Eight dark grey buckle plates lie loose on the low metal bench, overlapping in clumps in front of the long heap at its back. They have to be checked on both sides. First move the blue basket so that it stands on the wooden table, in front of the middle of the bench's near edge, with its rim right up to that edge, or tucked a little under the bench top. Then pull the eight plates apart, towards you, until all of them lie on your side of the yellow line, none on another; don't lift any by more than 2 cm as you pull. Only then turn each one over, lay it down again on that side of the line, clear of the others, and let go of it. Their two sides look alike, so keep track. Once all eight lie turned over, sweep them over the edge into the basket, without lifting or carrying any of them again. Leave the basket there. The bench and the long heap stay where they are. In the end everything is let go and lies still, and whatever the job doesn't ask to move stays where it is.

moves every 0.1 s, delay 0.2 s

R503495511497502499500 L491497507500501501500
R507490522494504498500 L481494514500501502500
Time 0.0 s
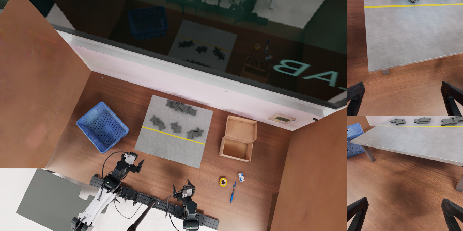C574 R508832236469538587595517527093 L441831274546563563585488449093

R512482538489506497500 L470488524500504503476
R516473549489508496500 L468476530503508503476
R522466562487511494477 L464469539506512504488
R525465569486513493477 L460469542507516504500
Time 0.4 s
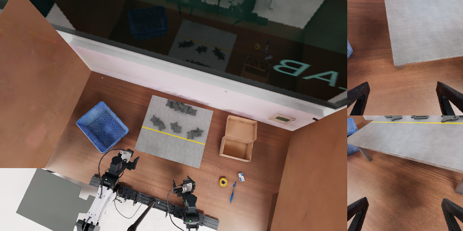C574 R510829246472549582596519522093 L429833281538570561589489457070

R529462577486514492489 L453474548507517506500
R531464579486515492500 L449478552508518507500
R532468580486516492500 L443479557510518508500
R532470581487516491500 L438481559511517509500
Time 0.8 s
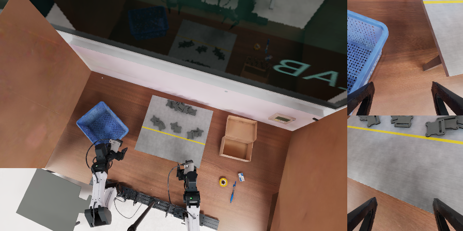C574 R516820273486572568599514505071 L408831297538575554587490452070

R531479576487516492500 L434482561510516510500
R531486572488515492500 L433483561510515510500
R528491562490514493500 L432484561510514510500
R526493555493513494500 L432486559509512510500
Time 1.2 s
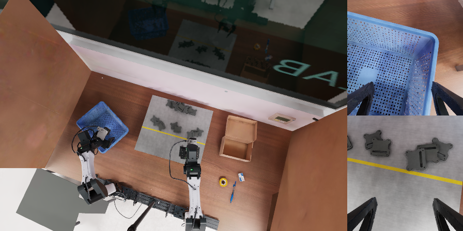C574 R523815297500585553599506491071 L385830315538577550582496444070

R520494537496510495500 L435488556508511510500
R516495524499507496500 L437490554507510510500
R512496512501505498500 L443495548507509509500
R510496508502504498500 L446500543506508509500
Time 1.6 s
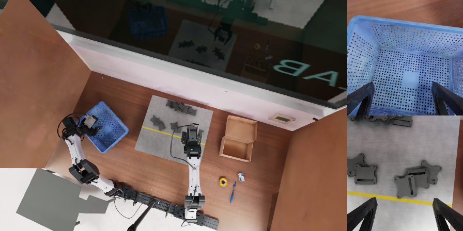C574 R527814308507588547599501484071 L364829333537579549578503437070

R509499505501504499500 L456508536505506508500
R508499505501503499500 L463513533505505508500
R508500504500503499500 L480522525504504505500
R508501504 L492527520504503504500
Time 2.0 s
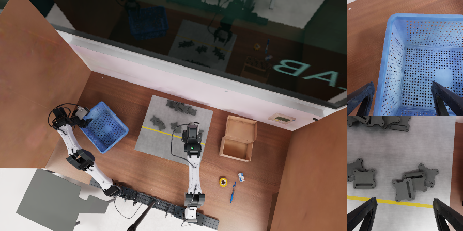C574 R527813309508588548598501483071 L352834345534581548574508433070

R506501503 L501531517503502502500
R504501501 L507535515
L511531512
L512528510
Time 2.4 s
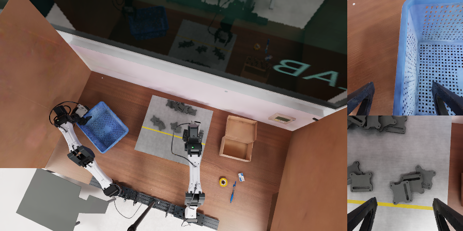C574 R529814310510588547598500481071 L349841349531580550573513433070

L509519506
L505512504
L503507503
L503506504
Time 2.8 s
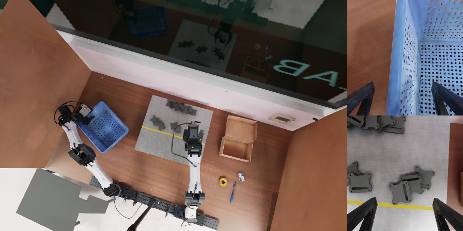C574 R529814310510588547598500480071 L351847351532581549573512433070

L503506504
L503506504
L503504504
L503502504
L503502504
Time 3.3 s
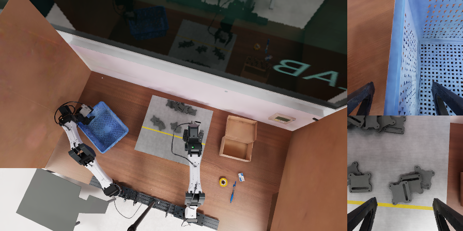C574 R529814310510588547598500480071 L351848351532581549573511433070

L503502503
L503502503
L503502502
L502503501
L502503500
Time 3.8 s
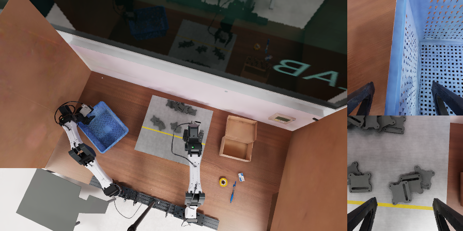C574 R529814309510588547598500480071 L351848352533580550573512432070

L501503500
L501503499
L501503499500500500460
L501503499500500500460
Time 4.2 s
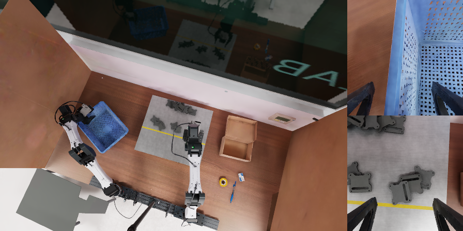C574 R529814309510588547598500480071 L351847352533580550573512432070

L500503497499500500460
L500504493497499499469
L500505493497499499478
L499505494498500500480
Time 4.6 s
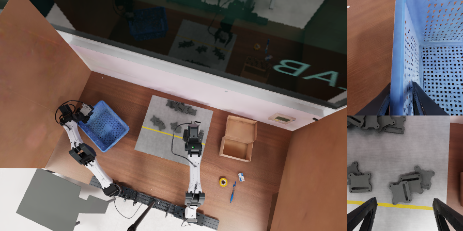C574 R529814309510588547598500480071 L352847353533579552573513433020

L499505494498500500480
L499506494498500500480
L497498490497498499490
L496490485497497498490
L492476475497492495490
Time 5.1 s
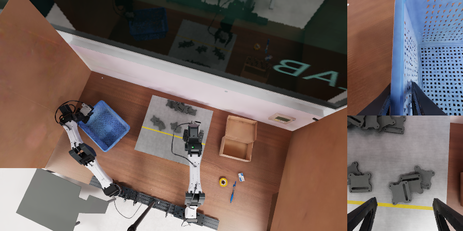C574 R529814309510588547598500480071 L352847353533579552573513433020

L489463468498489494490
L481448461499485493483
L474432458502483495486
L476417456505483497489
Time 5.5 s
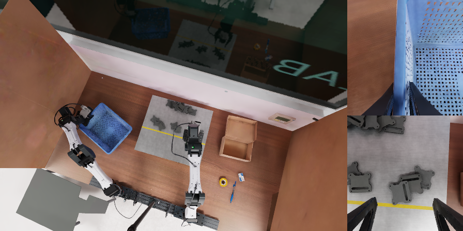C574 R529814309510588547598500480071 L353844341539580546582491444010

L481409454507483498492
L496404447506482495492
L507402445507481494492
L521405444508483495492
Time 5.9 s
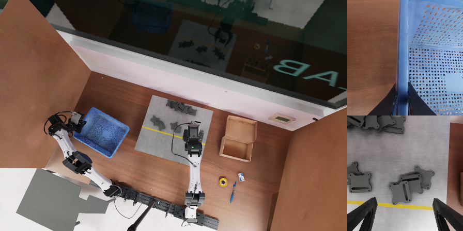C574 R529814309510588547598500480071 L348827325536580549590485459008

L530411444508486495492
L540422447508491497492
L545431450509494500492
L555446458508496501492
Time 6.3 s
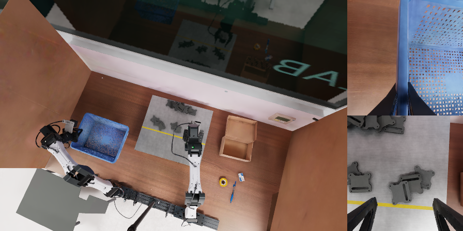C574 R529814309510588547598500480071 L356810310534578552593479470008

L562456465508497502492
L570467471507498501492
L574473474507498502492
L573477474506497501492
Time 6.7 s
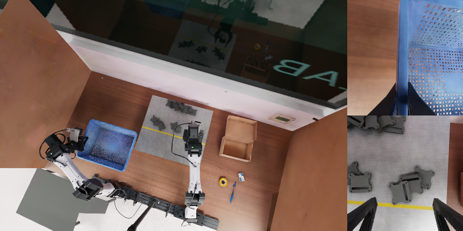C574 R529814309510588547598500480071 L375801298534577554593479471008

L572479473505495501492
L571481473504494500492
L569484472503493500492
L564485473502491499492
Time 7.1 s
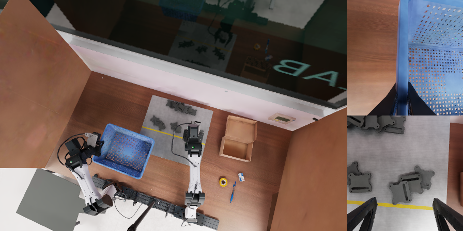C574 R529814309510588547598500480071 L405798290535577553592482465008

L559486475501489499492
L550486469501487499492
L541486464501485500492
L529484455502484499492
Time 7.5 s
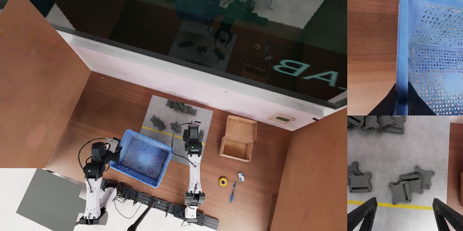C574 R529814309510588547598500480071 L428799282536580548591483461008

L521483450503484499492
L512484449505483497492
L506484453507482495492
L497486461508481492492
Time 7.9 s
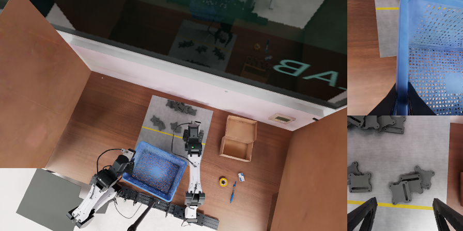C574 R529814309510588547598500480071 L444801261530586541591488460008

L492490469509481489492
L488490483509481487492
L487491493508482486492
L489489500505488487492
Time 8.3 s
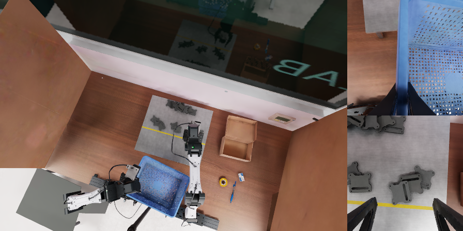C574 R529814309510588547598500480071 L445804245523586546594493466008

L492487504504492488492
L493486506504494490492
L493486506504496491492
L493486507505496492492
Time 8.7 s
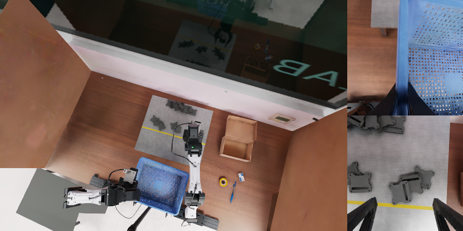C574 R529814309510588547598500480071 L444804244524585548595490471008

L493486507505497492492
L494488506504497493492
L497491505503498496492
L499495503
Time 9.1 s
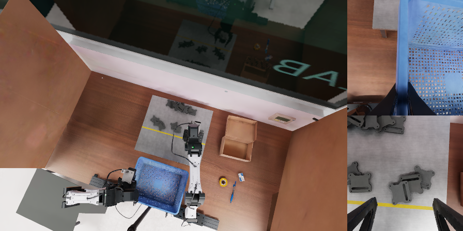C574 R529814309510588547598500480071 L443802245527582551595485473008

L500497501
L501497500
L501498500
L501498500
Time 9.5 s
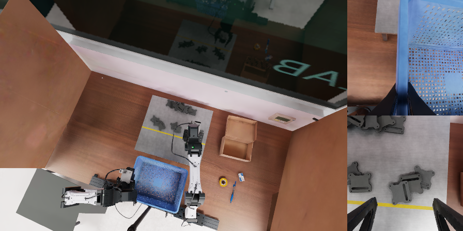C574 R529814309510588547598500480071 L442801245527581553595485474008

L501498499
L501498499
L501498500
L501498500
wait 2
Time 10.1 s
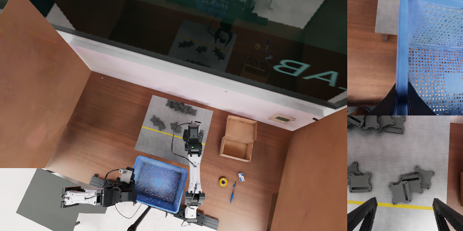C574 R529814309510588547598500480071 L442801245527581553595484474008

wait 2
L501507501
L502514503
L502525505500499500492
L499536507
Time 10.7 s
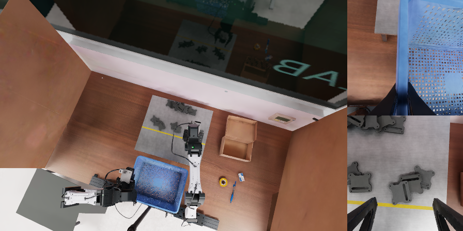C574 R529814309510588547598500480071 L444801246529580553595482474008

L497544505499499503492
L497548503499500503492
L496551500499500504492
L496553500499500503492
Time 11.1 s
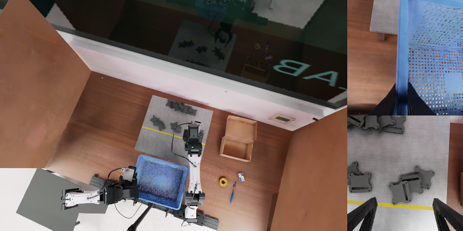C574 R529814309510588547598500480071 L444813248529579554595482475008

L495552500499500503492
L494551500
L494548499
L494546499
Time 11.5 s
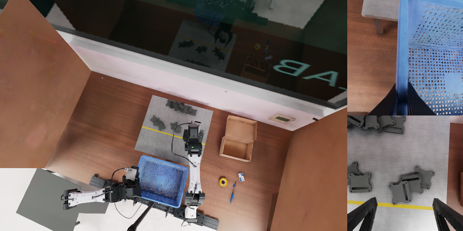C574 R529814309510588547598500480071 L445827248528580553595483475008

L495543500
L495542500
R493500502 L494536500
R486500504500499500500 L493531499
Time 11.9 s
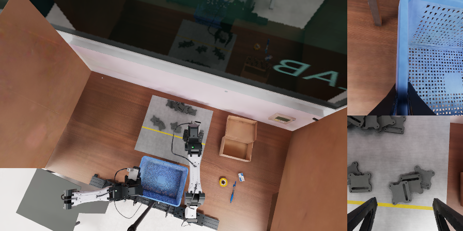C574 R529814309510588547598500480071 L445840248528580553595483475008

R478500507 L494524499
R471501509500498500500 L494520499
R475502507 L494516499
R484501504 L495513500
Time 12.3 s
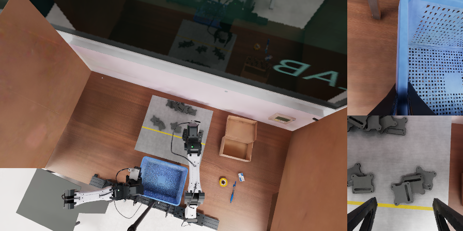C574 R524813311508588547598501482071 L444845248528580553595483475008

R494500502 L495511500499500501514
R497500502 L495510499499500502509
R497501501 L494511499499500502506
R497502501 L493512499499500503500
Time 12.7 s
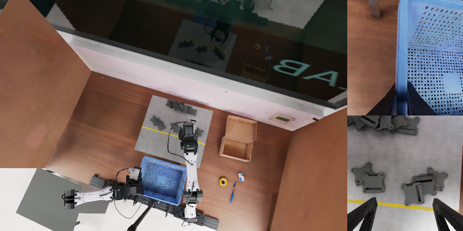C574 R522813312508588547598501482071 L445845248529579553595482475018

R497501501 L494511499499500503500
R500500500 L500500500500500500500
R500500500 L500500500500500500500
hold
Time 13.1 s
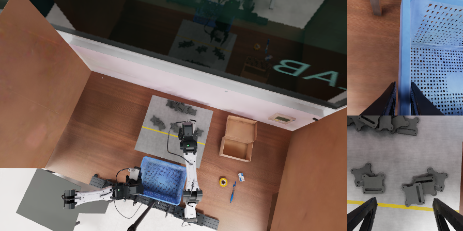C574 R522814312509588547598500482071 L444847248528580553596483475017

hold
L500500500500500500491
L500500500500500500491
hold
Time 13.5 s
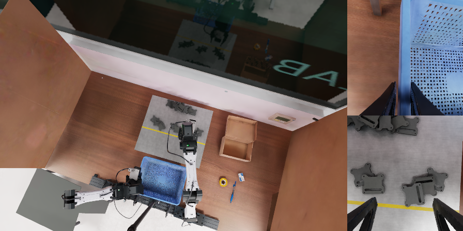C574 R522814312509588547598500481071 L444847248528580553595483475012

L498501500
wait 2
L499501504
L500500508
L502500513
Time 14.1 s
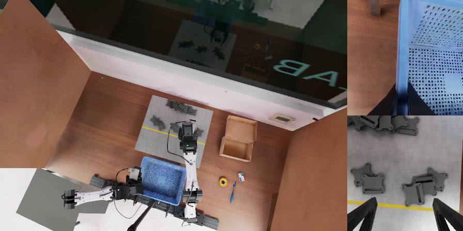C574 R522814312509588547598500481071 L444847249528580553596482476009

L505499515500503500500
L507499514500504500500
L507499511500505501500
L506499506500505501500
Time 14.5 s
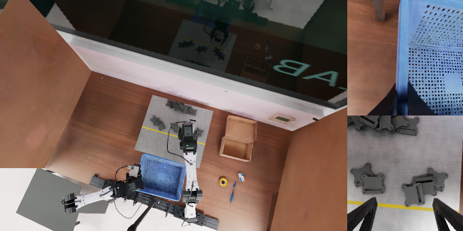C574 R522814312509588547598500481071 L444846254527580554596482478009

L505499502500504501500
L505498500500504500540
L505498500500503499540
L505497500500502499522
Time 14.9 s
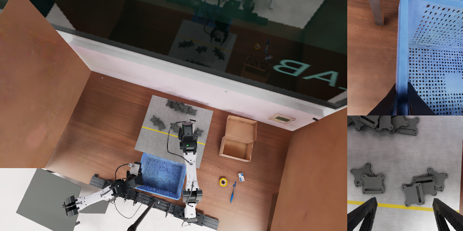C574 R522814312509588547598500481071 L444847255527580553596483476027

L505497501
L504497501
L504497501
L503497501
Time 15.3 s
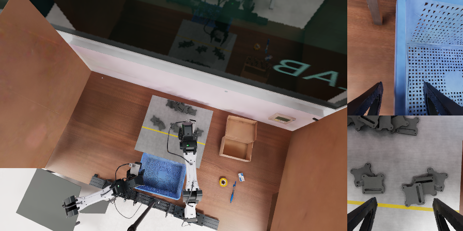C574 R522814312509588547598500481071 L445847255528580552595483475049

L502495501
L502493501
L502479501
L502466501
L507450509501500499520
